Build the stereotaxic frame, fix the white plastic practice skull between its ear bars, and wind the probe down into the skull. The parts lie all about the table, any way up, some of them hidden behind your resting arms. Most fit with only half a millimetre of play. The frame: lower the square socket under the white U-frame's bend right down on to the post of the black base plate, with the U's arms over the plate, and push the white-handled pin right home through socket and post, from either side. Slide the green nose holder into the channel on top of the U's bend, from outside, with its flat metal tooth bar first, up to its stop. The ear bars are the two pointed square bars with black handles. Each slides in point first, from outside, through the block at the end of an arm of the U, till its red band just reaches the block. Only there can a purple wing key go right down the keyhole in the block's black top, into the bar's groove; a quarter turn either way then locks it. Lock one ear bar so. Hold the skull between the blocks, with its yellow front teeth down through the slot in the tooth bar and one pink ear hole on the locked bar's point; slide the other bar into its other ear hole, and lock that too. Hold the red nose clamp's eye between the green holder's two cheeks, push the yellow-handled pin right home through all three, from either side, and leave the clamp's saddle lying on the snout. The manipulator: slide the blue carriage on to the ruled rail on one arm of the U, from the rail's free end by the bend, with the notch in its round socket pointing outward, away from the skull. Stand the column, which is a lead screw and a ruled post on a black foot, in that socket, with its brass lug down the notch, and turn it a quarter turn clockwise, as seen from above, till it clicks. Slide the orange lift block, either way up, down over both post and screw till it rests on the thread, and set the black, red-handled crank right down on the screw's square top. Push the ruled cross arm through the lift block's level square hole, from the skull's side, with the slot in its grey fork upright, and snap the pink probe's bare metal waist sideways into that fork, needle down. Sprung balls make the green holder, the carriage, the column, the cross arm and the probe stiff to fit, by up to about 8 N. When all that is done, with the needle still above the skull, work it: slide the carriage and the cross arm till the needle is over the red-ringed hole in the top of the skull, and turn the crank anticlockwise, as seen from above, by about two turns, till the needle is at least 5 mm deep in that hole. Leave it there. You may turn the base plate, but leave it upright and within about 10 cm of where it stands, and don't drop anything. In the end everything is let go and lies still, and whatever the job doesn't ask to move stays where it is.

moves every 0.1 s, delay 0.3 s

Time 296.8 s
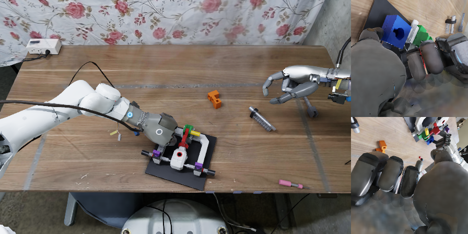C557 R569652365434568468523477405024e619618268 L490701362521578559596495472034e399617300

L500503497
L500503497
L500502498
L500502498
L500502498
L500502498
L500502498
L500502498
L500502498
L499502495
L498503492
L497503490
L497503490
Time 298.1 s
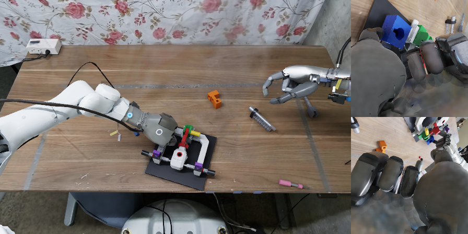C557 R569652365434568468523477405024e619618268 L490701362521578559596495471034e398617299

L497503490500500499490
L497503490
L496503490
L496503490
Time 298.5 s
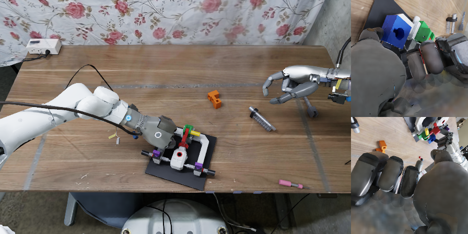C557 R569652365434568468523477405024e619618268 L489701359522578559596495471034e396616298

L496503490
L496503490
L496503490
L496503490
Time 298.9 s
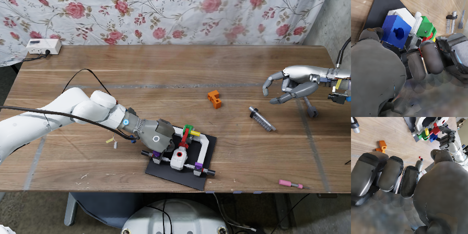C557 R569652365434568468523477405024e619618268 L488701356522577559596495471034e394616295

L496503489
L496503490
L497503493
L497503493
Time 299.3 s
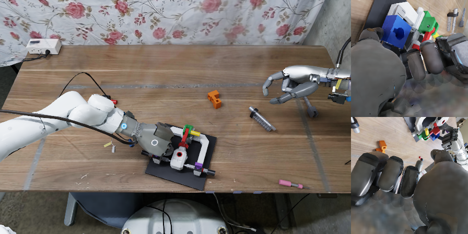C557 R569652365434568468523477405024e619618268 L487701352522577559596495471034e392616293

L497502492
L497502493
L498502495
L498502496
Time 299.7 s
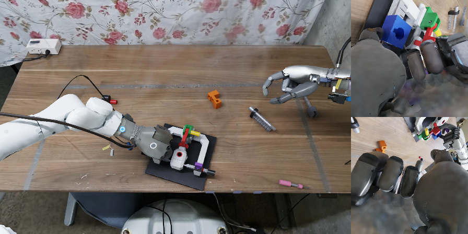C557 R569652365434568468523477405024e619618268 L486701350522577559596495471034e390616292

L498502496
L498502496
L499502497
L499502498
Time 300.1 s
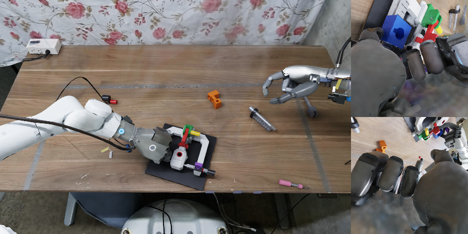C557 R569652365434568468523477405024e619618268 L485701349522578559596495471034e389616291

L499502498
L499502498
L499502499
L499502499
L499502499
L499502499
L499502499
L499502499
L499502499
L499502499
L499502499
L499502499500500500521
L499502499500500500521
L499502499500500500517
L499498503
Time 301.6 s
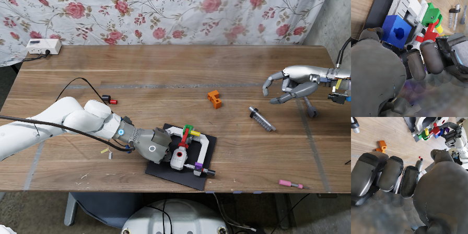C557 R569652365434568468523477405024e619618268 L485701348522577559596494471034e389616291

L499499503
L500499502
L500499502
L500495501
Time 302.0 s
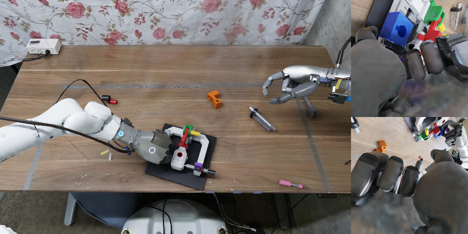C557 R569652365434568468523477405024e619618268 L485702347522578559596494471050e389616290

L499491500
L499484498
L499480497
L498471493
L496464489
L498474495
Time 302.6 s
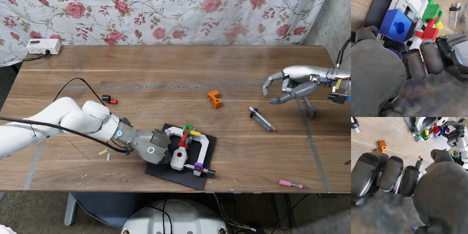C557 R569652365434568468523477405024e619618268 L484698345522578558596494471050e387614289

L500489501
L500498502
L500498502
L500498502
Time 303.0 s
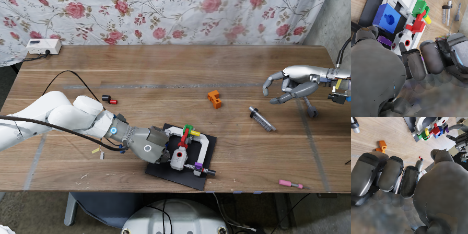C557 R569652365434568468523477405024e619618267 L483689342522578559596494471050e384610286

L500498502
L500499502
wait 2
R502510505500507497520
R505520510500514493520
R506526508500516491509
R503526507501515491500e505497474
R503527507500515490500e502506477
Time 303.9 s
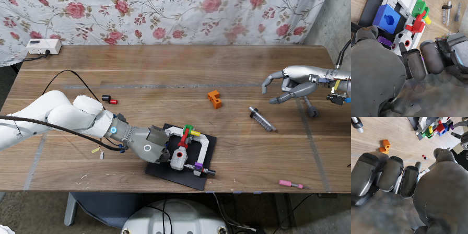C557 R570656368434571476511477403042e620616264 L483689343522578559596494471050e384610286

R502522509501516492500
R503520511502516492500
R503524509501515491500e497514488
R502525509500515491500e494522492
